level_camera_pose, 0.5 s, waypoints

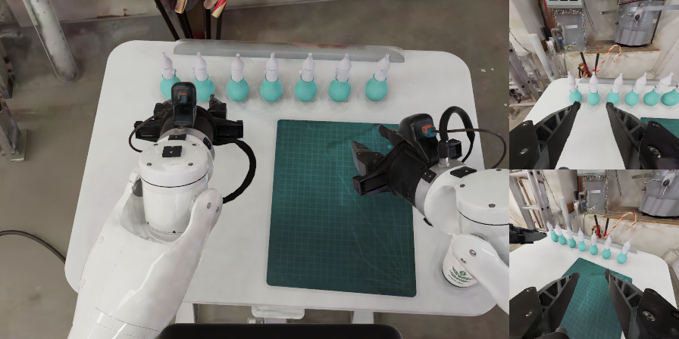R 143 720 453, -36 54 76, 91 4 40, 41. L -106 749 535, 0 51 86, 100 1 -1, 47. Camera 855, -2 87 49, 100 2 0
R536680363464554576591504540041 L473687384500551586600501499047

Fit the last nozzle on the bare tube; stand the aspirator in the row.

done
